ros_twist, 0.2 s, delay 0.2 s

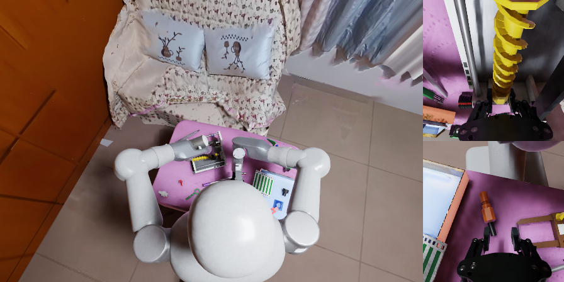R 214 -92 98, -68 7 -73, 10 100 0, 33. L 434 4 79, 5 -32 -95, 98 19 -1, 24. Camera 46 33 1262, 37 -1 -93, -7 -100 -2

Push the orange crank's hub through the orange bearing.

right_twist: {linear: {x: -0.029, y: -0.010, z: -0.018}, angular: {x: 0.02, y: 0.06, z: 0.36}}
right_gripper: {position: 0.033}
left_twist: {linear: {x: 0.000, y: 0.000, z: 0.000}, angular: {x: 0.00, y: 0.00, z: 0.00}}
left_gripper: {position: 0.000}
